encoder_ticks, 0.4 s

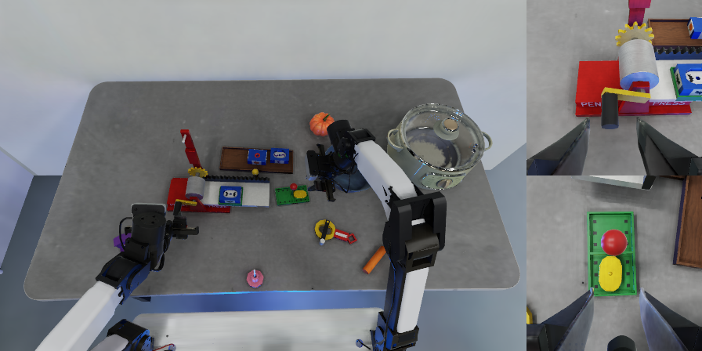R joints 13 119 97 -60 -25 -81, 414 -146 75, 1 44 -90, 100 5 4, 34. L joints -23 54 33 -18 -15 -11, 299 227 143, 76 -5 -65, -6 -100 1, 36. Camera -2 3 914, 47 -1 -88, -3 -100 0
2193,3405,3156,1371,1767,1130,34,1791,2657,2429,1844,1878,1917,36

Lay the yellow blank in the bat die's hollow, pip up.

2201,3447,3209,1325,1774,1100,33,1791,2657,2429,1844,1878,1917,36
